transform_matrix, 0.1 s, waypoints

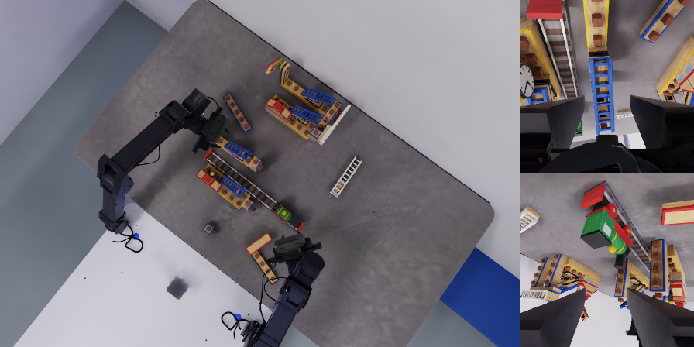R 333 -197 180, 50 51 -70, -81 56 -17, 44. L 450 175 146, 17 -59 -79, 99 8 15, 48. Camera 296 -116 1526, 10 9 -99, 61 -79 -1
right matrix: -0.305 -0.810 0.500 0.333 -0.655 0.560 0.507 -0.197 -0.691 -0.173 -0.702 0.180; gripper: 0.044
left matrix: 0.022 0.985 0.171 0.450 0.804 0.084 -0.588 0.175 -0.594 0.151 -0.790 0.146; gripper: 0.048

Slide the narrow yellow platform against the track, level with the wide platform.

right matrix: -0.285 -0.792 0.540 0.312 -0.673 0.566 0.476 -0.231 -0.682 -0.228 -0.694 0.178
left matrix: -0.002 0.991 0.134 0.454 0.825 0.077 -0.560 0.161 -0.565 0.109 -0.818 0.119
